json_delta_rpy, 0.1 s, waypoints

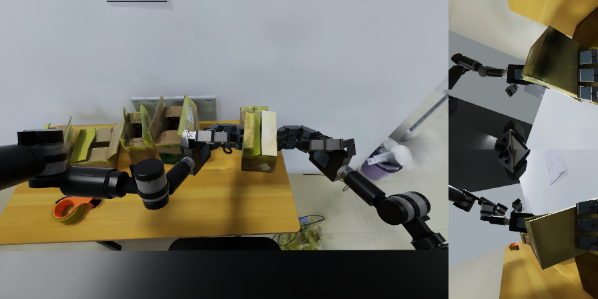R 444 -217 315, -27 94 20, -52 -32 79, 114, tips -109 -42 144, -160 -170 122, -133 -189 116, -107 -209 113. L 460 -39 320, -29 -93 21, 43 -32 -84, 114, tips -110 43 144, -159 170 119, -132 189 114, -107 211 111. Base. Head 0 54. Camera 42 2 855, 58 0 -81, 0 -100 0

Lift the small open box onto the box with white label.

{"right": {"position": {"x": 15.2, "y": -3.1, "z": -0.5}, "rotation": {"roll": 0.3, "pitch": -0.1, "yaw": -1.6}, "thumb": {"thumb_x": 0.5, "thumb_y": -0.3, "thumb_z": -0.1}, "index": {"index_x": -0.1, "index_y": -0.2, "index_z": 0.6}, "middle": {"middle_x": 0.1, "middle_y": 0.0, "middle_z": 0.4}, "ring": {"ring_x": 0.1, "ring_y": -0.1, "ring_z": 1.3}}, "left": {"position": {"x": 14.1, "y": -2.9, "z": -0.2}, "rotation": {"roll": -0.1, "pitch": 0.0, "yaw": -1.9}, "thumb": {"thumb_x": 0.5, "thumb_y": 0.8, "thumb_z": -0.3}, "index": {"index_x": 0.0, "index_y": 0.0, "index_z": 0.2}, "middle": {"middle_x": 0.0, "middle_y": 0.1, "middle_z": 0.8}, "ring": {"ring_x": 0.0, "ring_y": 0.1, "ring_z": 0.4}}, "head": {"pan": 0.1, "tilt": -0.1}}
